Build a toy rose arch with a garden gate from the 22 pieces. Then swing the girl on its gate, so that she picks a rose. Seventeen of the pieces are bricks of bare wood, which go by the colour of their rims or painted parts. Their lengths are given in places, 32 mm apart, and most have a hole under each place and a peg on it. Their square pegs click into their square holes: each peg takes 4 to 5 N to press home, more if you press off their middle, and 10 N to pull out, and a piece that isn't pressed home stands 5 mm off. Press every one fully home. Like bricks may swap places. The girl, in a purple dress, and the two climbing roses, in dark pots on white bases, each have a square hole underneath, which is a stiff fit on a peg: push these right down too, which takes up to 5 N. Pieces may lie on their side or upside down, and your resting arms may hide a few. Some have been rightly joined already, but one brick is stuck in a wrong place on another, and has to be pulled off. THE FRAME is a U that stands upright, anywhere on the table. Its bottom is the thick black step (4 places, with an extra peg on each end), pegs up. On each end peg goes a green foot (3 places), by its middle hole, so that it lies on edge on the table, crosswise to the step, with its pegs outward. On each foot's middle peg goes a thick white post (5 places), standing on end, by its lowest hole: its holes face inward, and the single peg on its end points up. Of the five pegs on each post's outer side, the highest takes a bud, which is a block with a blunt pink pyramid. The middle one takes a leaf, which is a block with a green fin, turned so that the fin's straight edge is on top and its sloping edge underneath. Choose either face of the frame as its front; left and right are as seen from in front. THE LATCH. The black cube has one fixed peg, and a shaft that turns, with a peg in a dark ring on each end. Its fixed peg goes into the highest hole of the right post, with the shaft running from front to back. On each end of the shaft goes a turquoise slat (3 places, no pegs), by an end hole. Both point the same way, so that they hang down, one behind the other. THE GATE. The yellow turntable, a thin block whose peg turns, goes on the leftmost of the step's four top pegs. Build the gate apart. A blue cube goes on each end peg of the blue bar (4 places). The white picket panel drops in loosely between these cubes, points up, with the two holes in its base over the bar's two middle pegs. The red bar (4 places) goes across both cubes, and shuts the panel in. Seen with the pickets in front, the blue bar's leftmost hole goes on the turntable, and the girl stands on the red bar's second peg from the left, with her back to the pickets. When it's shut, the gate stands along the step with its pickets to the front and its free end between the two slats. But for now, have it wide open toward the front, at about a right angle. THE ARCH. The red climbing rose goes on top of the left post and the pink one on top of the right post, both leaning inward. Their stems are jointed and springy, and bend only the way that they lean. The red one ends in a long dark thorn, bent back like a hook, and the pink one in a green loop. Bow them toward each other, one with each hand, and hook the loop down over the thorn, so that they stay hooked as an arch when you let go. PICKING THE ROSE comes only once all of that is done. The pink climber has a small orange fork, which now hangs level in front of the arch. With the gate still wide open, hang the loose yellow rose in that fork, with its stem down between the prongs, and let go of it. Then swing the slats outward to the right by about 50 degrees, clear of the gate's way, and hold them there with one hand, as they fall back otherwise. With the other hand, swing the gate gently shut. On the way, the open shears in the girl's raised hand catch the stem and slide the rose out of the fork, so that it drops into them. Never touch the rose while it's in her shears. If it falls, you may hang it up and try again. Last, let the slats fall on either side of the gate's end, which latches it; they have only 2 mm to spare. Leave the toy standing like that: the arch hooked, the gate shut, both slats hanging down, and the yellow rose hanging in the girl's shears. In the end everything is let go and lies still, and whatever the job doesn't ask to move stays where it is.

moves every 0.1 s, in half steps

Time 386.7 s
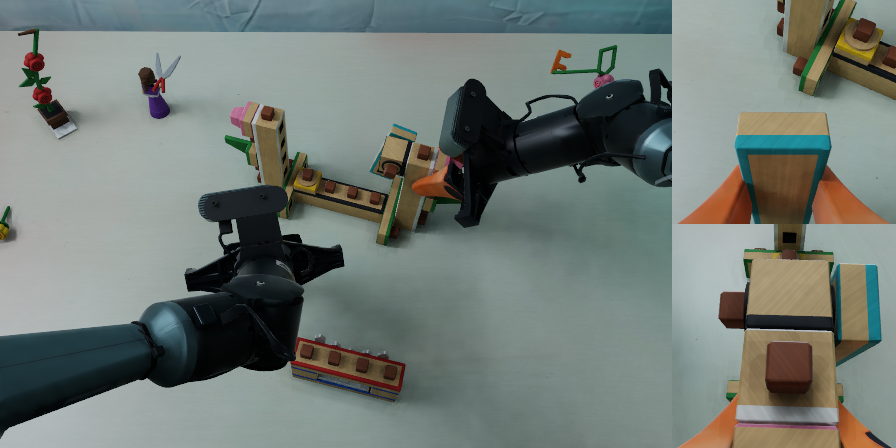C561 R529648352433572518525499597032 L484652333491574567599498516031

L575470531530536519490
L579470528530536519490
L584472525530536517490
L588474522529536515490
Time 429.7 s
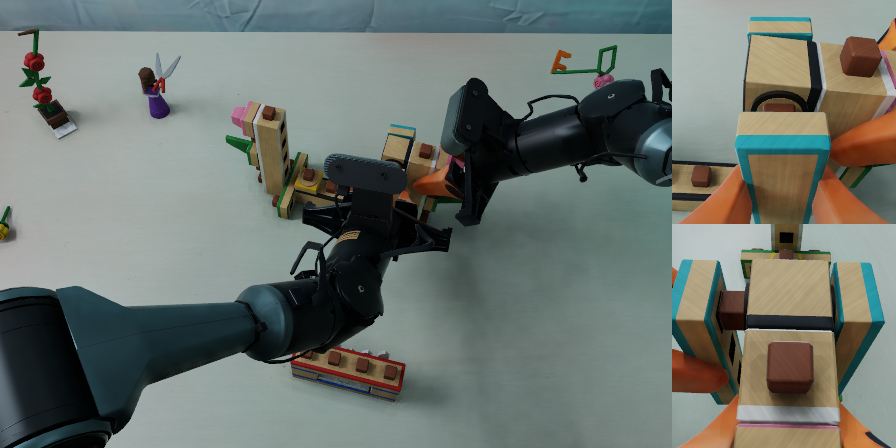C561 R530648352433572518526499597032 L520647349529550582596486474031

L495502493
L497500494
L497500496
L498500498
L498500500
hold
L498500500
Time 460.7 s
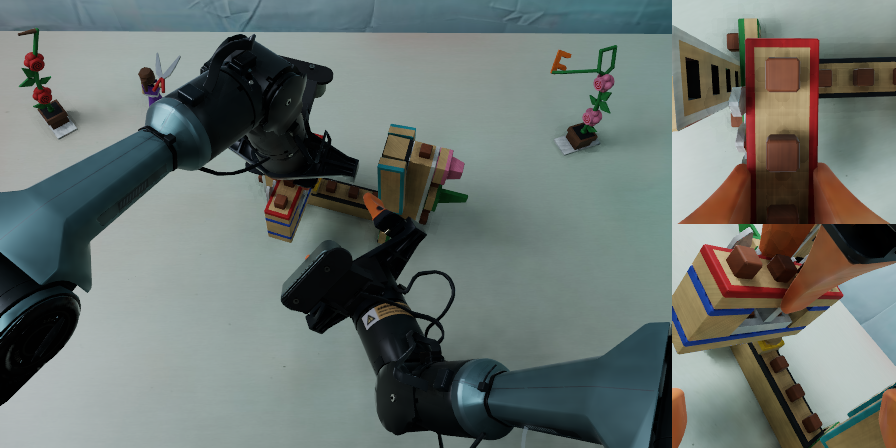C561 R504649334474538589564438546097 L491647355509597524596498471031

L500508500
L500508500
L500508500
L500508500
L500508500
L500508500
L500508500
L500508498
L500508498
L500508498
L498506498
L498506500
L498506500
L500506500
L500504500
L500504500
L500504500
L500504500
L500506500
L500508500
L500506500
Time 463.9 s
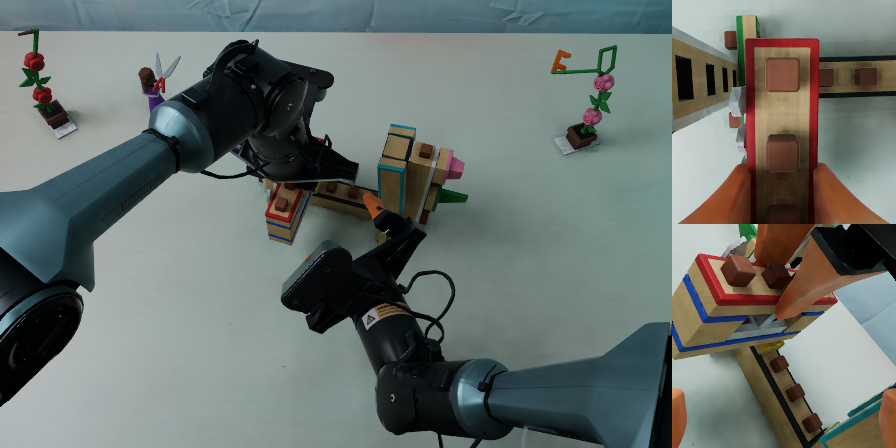C561 R504649334474538589564438546097 L491649355508597523596499471031

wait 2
L500504500
L500506498500502500490
L498510498
L498510498
L497514494498502502490
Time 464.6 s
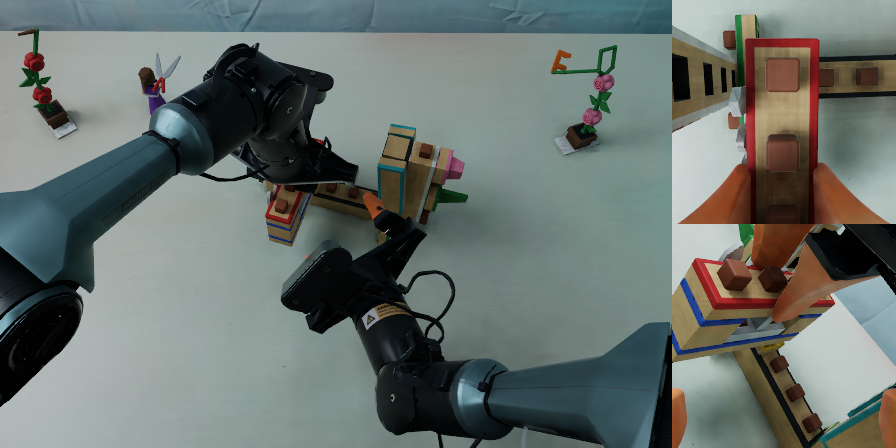C561 R504649334474538589564438546097 L491650355509597523596498471031

L496520491494502503490
L494524489493500505490
L491530485491500506490
L489536484489500508490
L486542480487500509490
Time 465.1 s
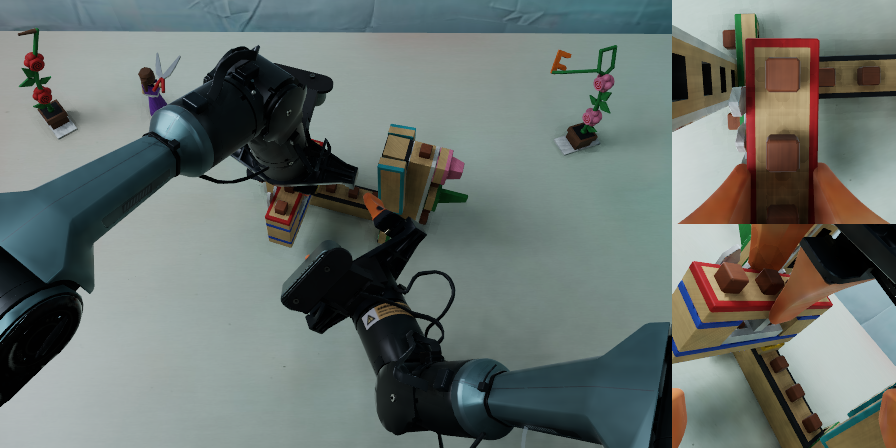C561 R504649334474538589564438546097 L491651355509597523596499471031

L485546476483500509490
L483548475482500512490
L482554471480500512490
L480560469478500514490
L480566467478500514490
L477572466476498515490
L477570466476498515490
L477570466476498515490
L477570466476500515490
L477570466476500515490
L481556473482500512490
L486540480486500511490
L489528486491500508490
L493516493495500505490
L498504498498500502490
L498492502502500500490
L498494502
L498496500
L498496500
hold
L498496500
L498496500
L500496500
hold
hold
L498496500
L498496500
L498496500
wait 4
L500498500500500500523
L500498500500500500523
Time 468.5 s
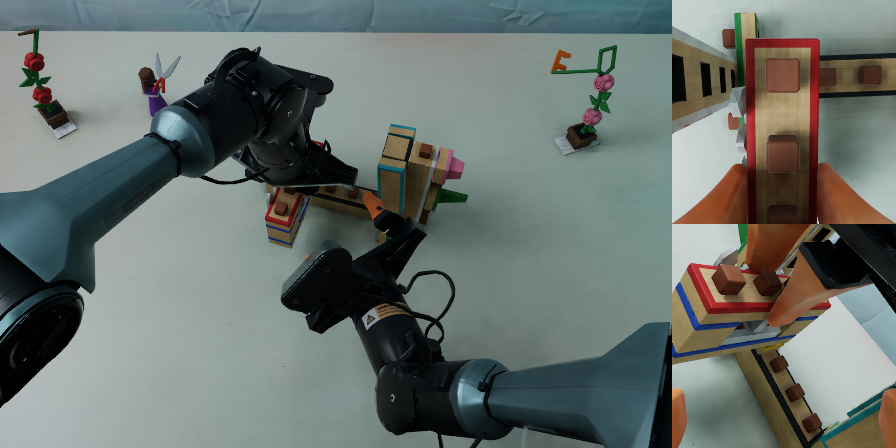C561 R504649334474538589564438546097 L491651355508597523596499471042

L500498500500500500519
hold
hold
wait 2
L499478494
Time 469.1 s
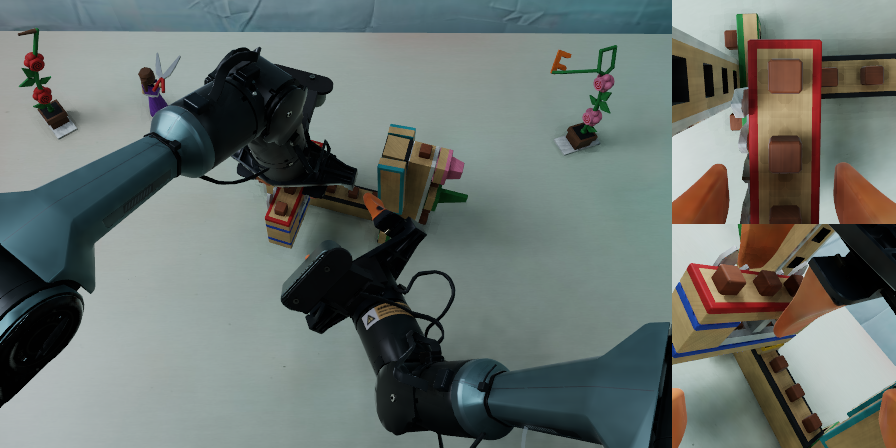C561 R504649334474538589564438546097 L491651355508597524596499471053

L498458488
L501426485503500495500
L508404486509502492500
L502402502519496484500
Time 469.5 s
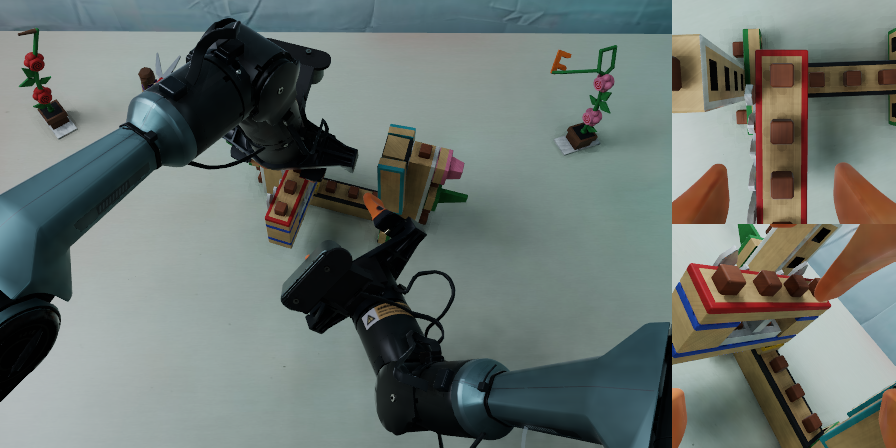C561 R504649334474538589564438546097 L491638354511595528596498471053

L497408515527490481500
L478428537533484480500
L461446552535478481500
L443466564535474481500
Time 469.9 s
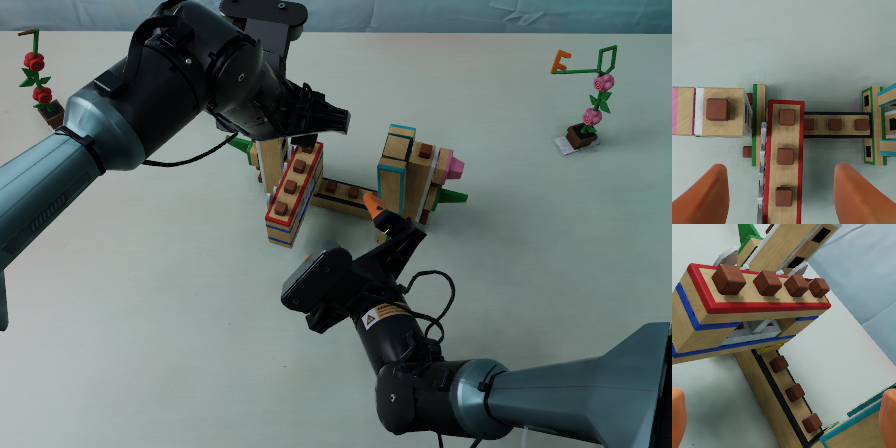C561 R504649334474538589564438546097 L488625359519587546597492477053

L436476569535474481500
L453486552526482487500
L453492552526484485500
L448496557527484483500
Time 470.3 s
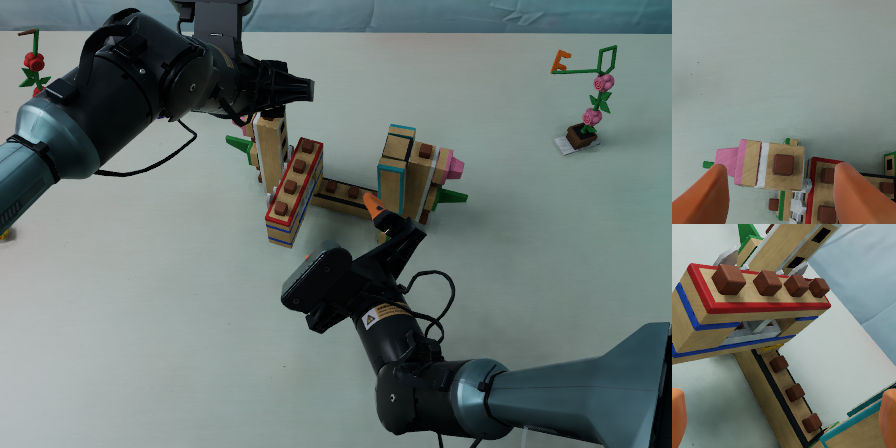C561 R504649334474538589564438546097 L479622367520577561598486485053

L454498549524486485500
L451504554525486483500
L450510558528486478500
L458510549525490481500
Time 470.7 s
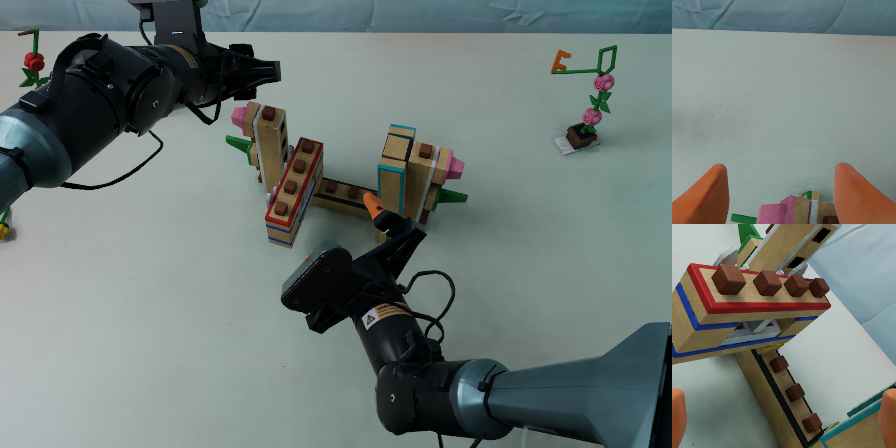C561 R504649334474538589564438546097 L471623376521565573597479490053

L454518549525490479500
L453526554526488477500
L458526547523488481500
L452536548521486484500
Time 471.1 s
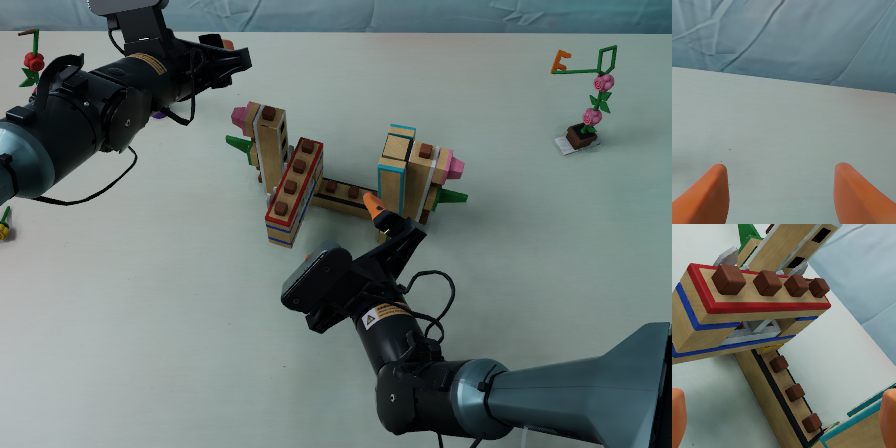C561 R504649334474538589564438546097 L463624383523551583595469493053

L446544547520482486500
L443544545520480486500
L433548541519476492500
L426550539517472495500
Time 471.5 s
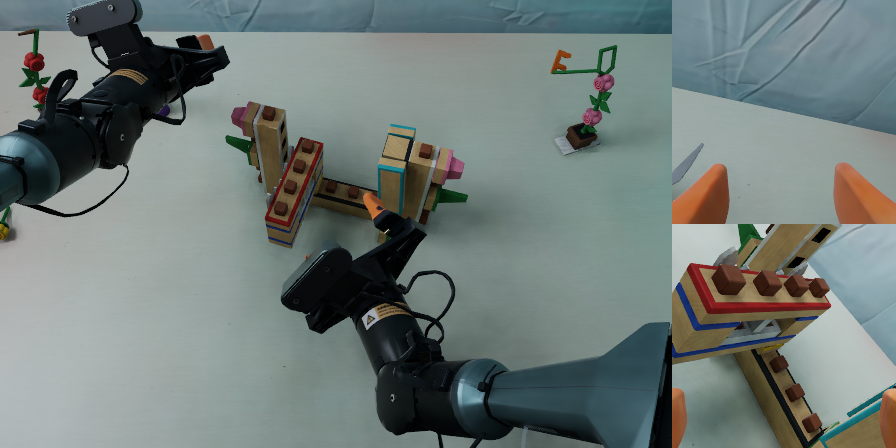C561 R504649334474538589564438546097 L455630389517540590593463499053

L423550535516472499500
L418554530513470504500
L417556522509468506500
L418556518508468509500
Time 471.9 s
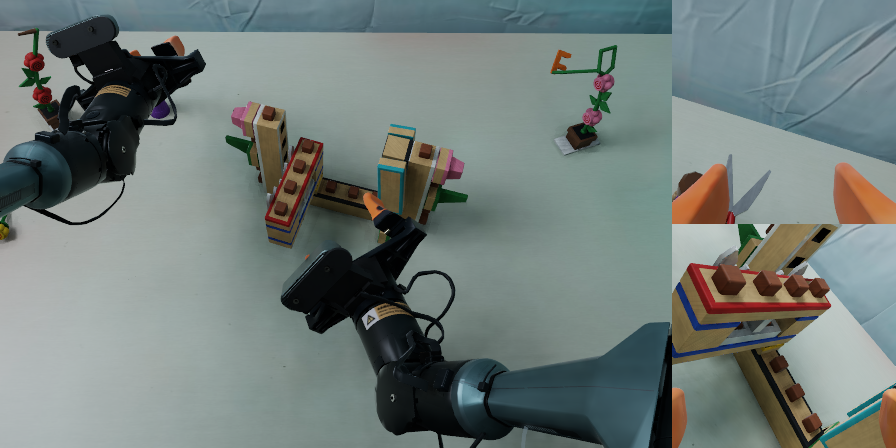C561 R504649334474538589564438546097 L443636394503533595593464510053

L414558510504466511500
L413562504501464514500
L419560501498466513500
L418562495495466515500
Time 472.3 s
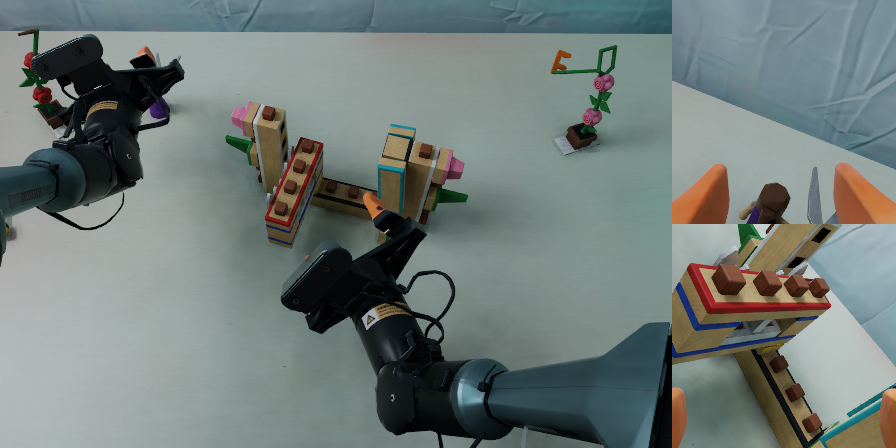C561 R504649334474538589564438546097 L431643395484530594591469526053

L415566490493466518500
L424560488493470518500
L425560482491468518500
L423564478489466518500
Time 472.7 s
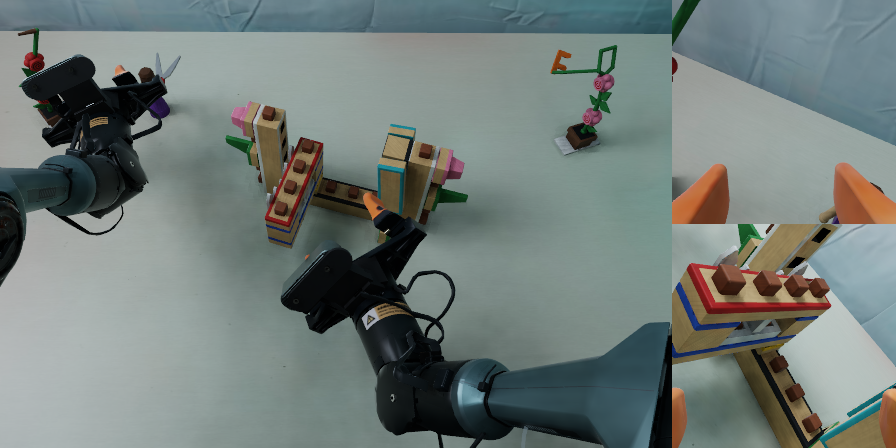C561 R504649334474538589564438546097 L420651393467531589589478541053

L431558479489470518500
L434558476487472517500
L439552477487474517500
L443548478487474517500
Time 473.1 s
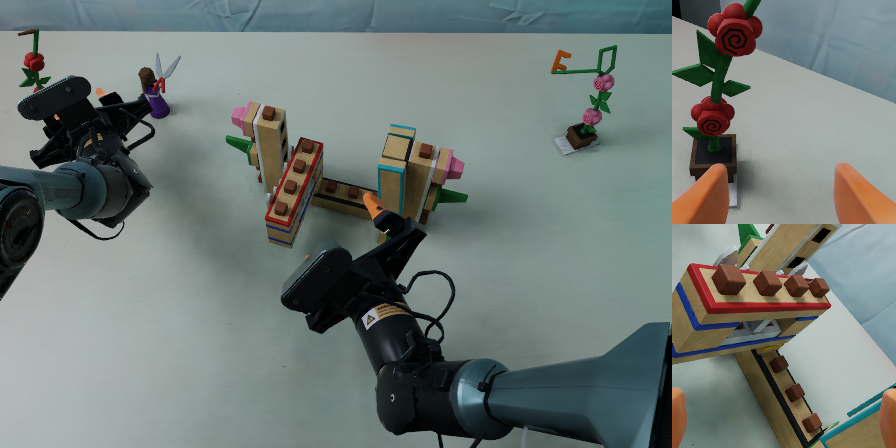C561 R504649334474538589564438546097 L412659389452533581583489554053

L456536482490480512500
L463532487492484510500
L466530490492488510500
L466530492492488510500
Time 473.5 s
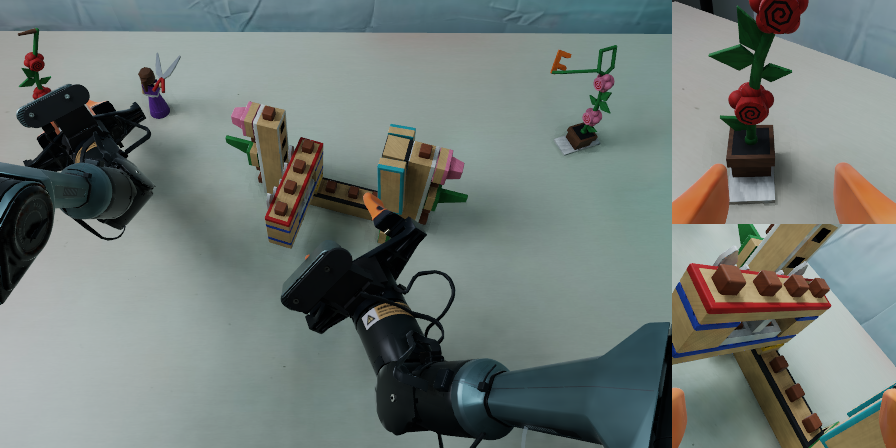C561 R504649334474538589564438546097 L407662387445534576580495560053

L468530492493490507500
L472524493495490505500
L475520499495494505500
L478518504497494505500
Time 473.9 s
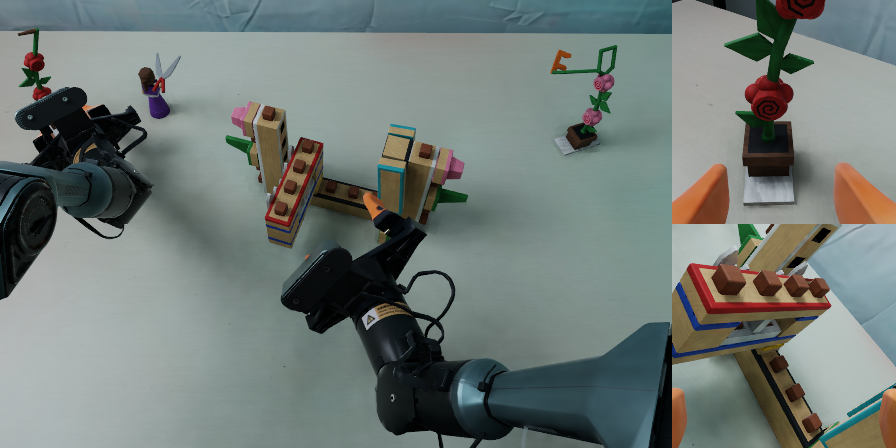C561 R504649334474538589564438546097 L405664388442534574578497562053

L479518506
L479518508
L480516504
L485516499
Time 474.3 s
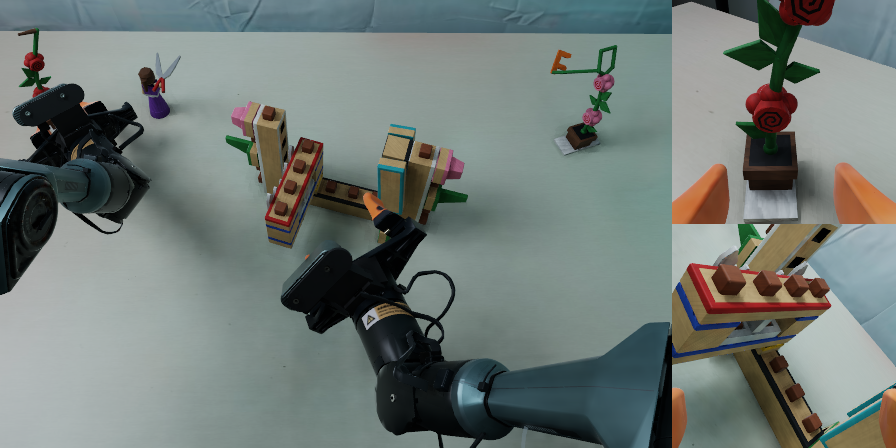C561 R504649334474538589564438546097 L403665389441533574577498563053

L489516496
L491516496
L491516496
L491516496
L491516496
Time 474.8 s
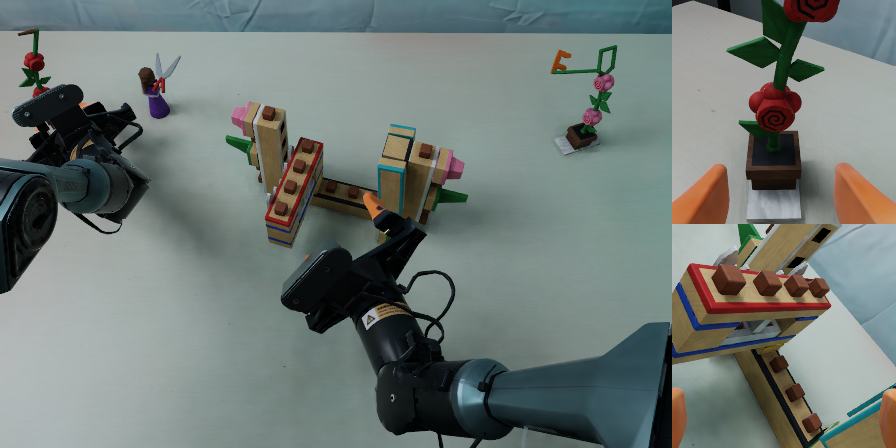C561 R504649334474538589564438546097 L402666389441534573577498564053

L493512497
L496506499
hold
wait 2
L493504505
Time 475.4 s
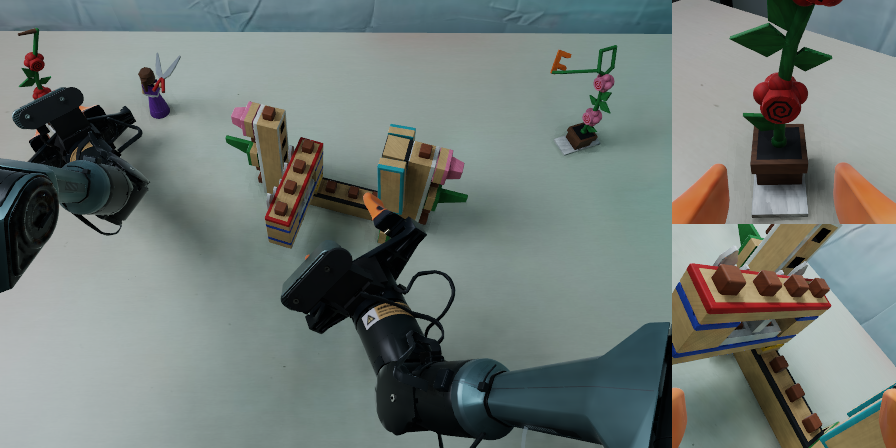C561 R504649334474538589564438546097 L402667389440534573577499564053

L488506510
L483508516
L483508519498498500500
L486508521
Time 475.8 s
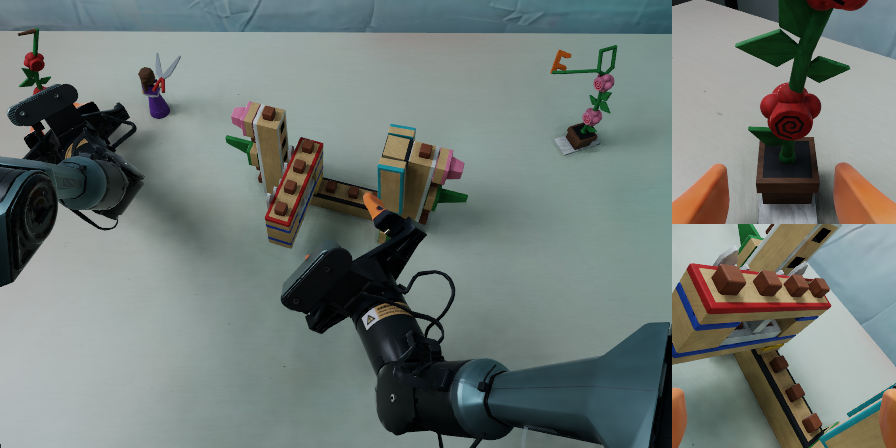C561 R504649334474538589564438546097 L398668391439533572576499565053

L490510520
L492510512
L494510509
L494510511
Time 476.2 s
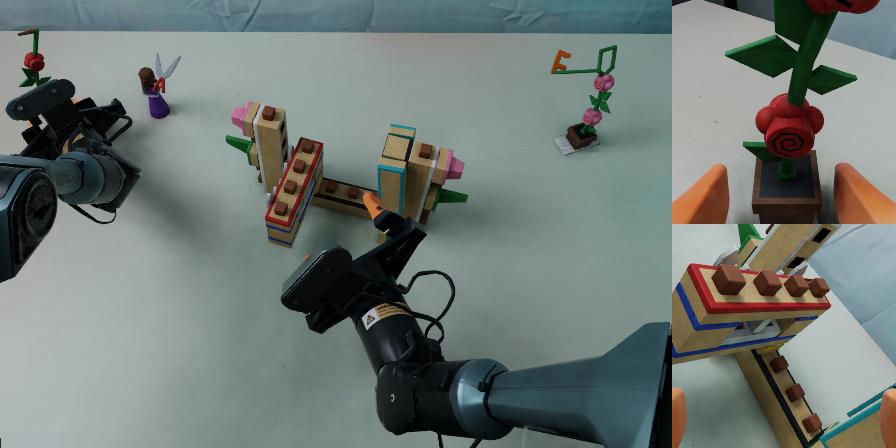C561 R504649334474538589564438546097 L397669394439534571576500565053

L494510513
L496508509
L497506507
L499506506
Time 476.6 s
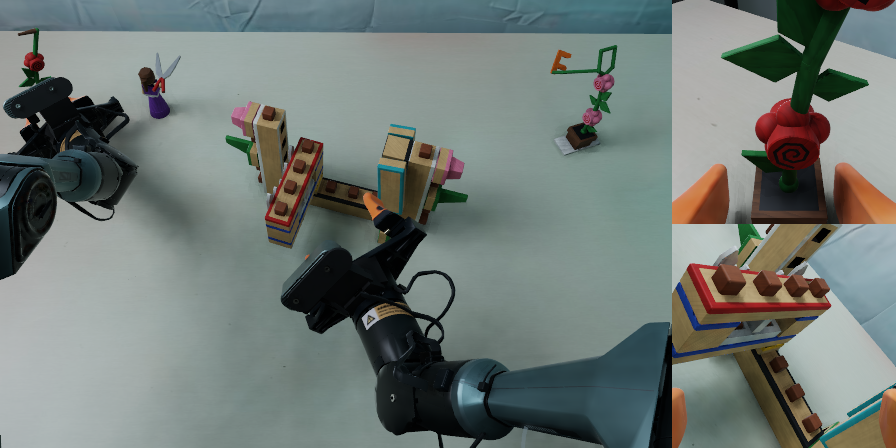C561 R504649334474538589564438546097 L395669395438534571575500566053

L500506508
L500506508
L501504506500504500484
L503504504500504500484
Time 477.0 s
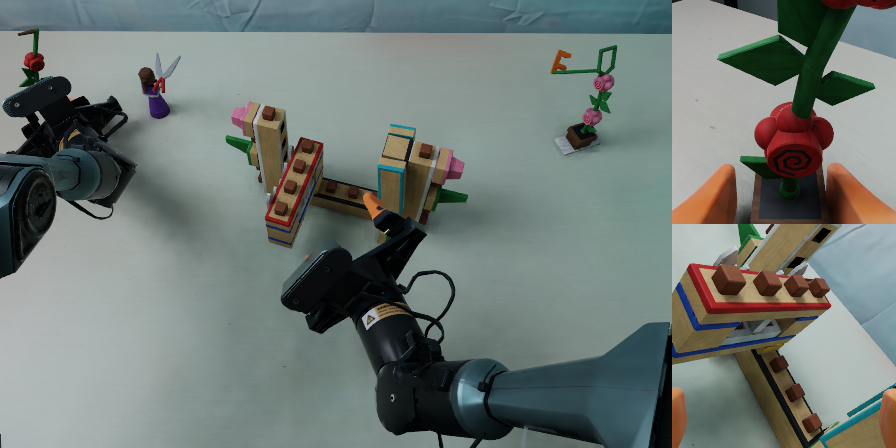C561 R504649334474538589564438546097 L395670396439534571576500565042

L505502503500502498492
L504504501
L504504501
L504504501
L504504501500502498462
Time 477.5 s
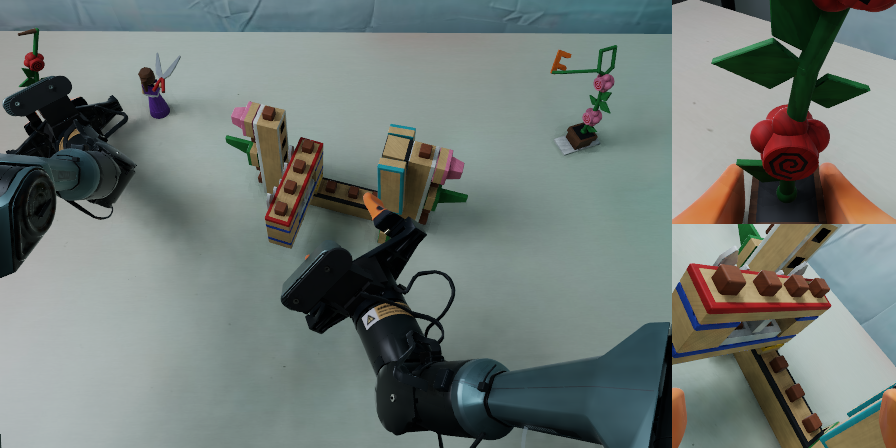C561 R504649334474538589564438546097 L395670396439534572576500565034

L504504501500502498462
L504504499500502498470
L504504499500502498470
L504504499500502498470
L504502499
L504504499
L504504499
L504504499
L504504499
L504504499
